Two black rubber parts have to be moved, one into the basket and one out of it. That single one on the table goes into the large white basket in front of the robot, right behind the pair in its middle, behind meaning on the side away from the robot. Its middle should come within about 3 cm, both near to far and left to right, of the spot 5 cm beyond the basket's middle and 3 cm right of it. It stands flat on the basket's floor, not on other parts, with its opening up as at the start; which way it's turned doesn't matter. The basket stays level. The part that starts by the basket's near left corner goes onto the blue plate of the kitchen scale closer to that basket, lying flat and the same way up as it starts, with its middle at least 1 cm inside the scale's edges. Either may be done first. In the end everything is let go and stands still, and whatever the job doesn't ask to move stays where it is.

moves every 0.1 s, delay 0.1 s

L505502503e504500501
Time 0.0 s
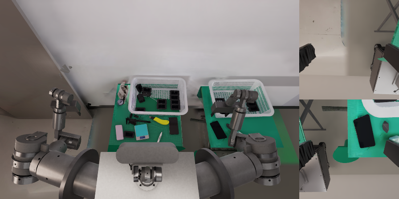C562 R639802376500600499600500501096e648784323 L373800374499600499600501502096e371784323

L519508513501498498500e514501503
L537516525501497495500e526501505
L554522534501497494500e538499508
L571526541502496494500e550497508
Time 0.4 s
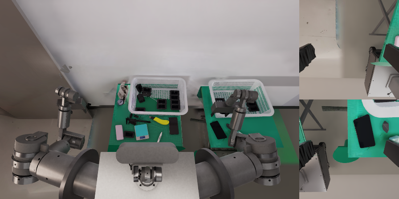C562 R639802376500600499600500501096e648784323 L388807384504600501600496506096e382784324

L586528543503496494500e558494508
L598527541503498495500e563490506
L606524536504500496500e565485505
L613519530506502496500e566481501
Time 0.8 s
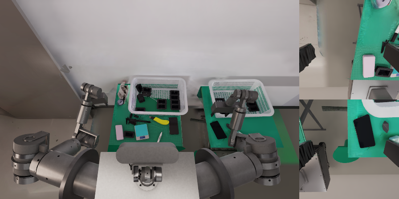C562 R639802376500600499600500501096e648784323 L429819403512599507599488510096e406779327

L613513521507504497500e563477498
L610506512507505498500e559475496
L603500505507506498500e553474494
L594497500508507498500e546475492
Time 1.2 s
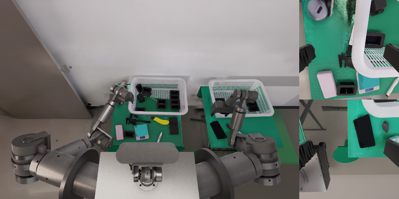C562 R639802376500600499600500501096e648784323 L476823410516597518599483501096e431770326

L578494496507506498500e536479491
L556494494505505499500e525484493
L532496495503503499500e514491495
L512498498e505497497
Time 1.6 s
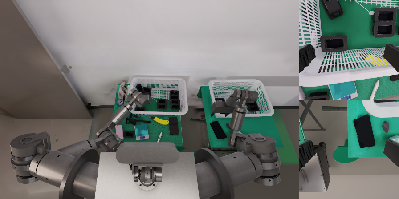C562 R639802376500600499600500501096e648784323 L501821409520595524598482492096e443763323

hold
hold
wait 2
L501504502e500500500
L504514509502500499500e499500501
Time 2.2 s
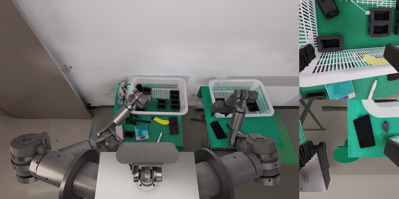C562 R639802376500600499600500501096e648784323 L502821409520595525598481492096e444762323

L508525516504499498500e499500503
L509535518505499498500e499499504
L510539516505499497500e498498505
L512540512504500496500e498498506
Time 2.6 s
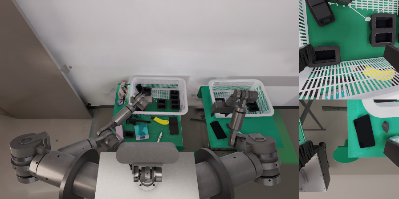C562 R639802376500600499600500501096e648784323 L507835417524592532597478492096e444762325

L510535507503501496500e499498505
L508527503503501496500e499499503
L505517500e499500502
L501507499e500499502
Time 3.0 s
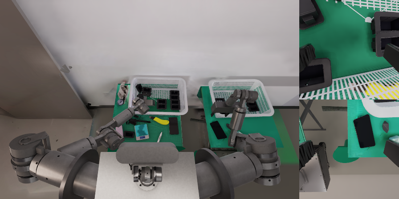C562 R639802376500600499600500501096e648784323 L511847419529589536596473489096e443761326

hold
hold
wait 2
L501506501
L501512502
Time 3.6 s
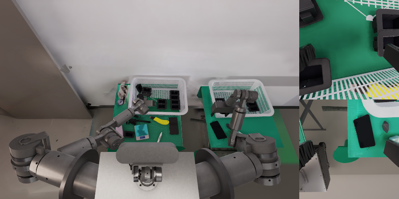C562 R639802376500600499600500501096e648784323 L511849419529589536596473490096e443760328

L500513502
L500513502
L500509502
L500502496
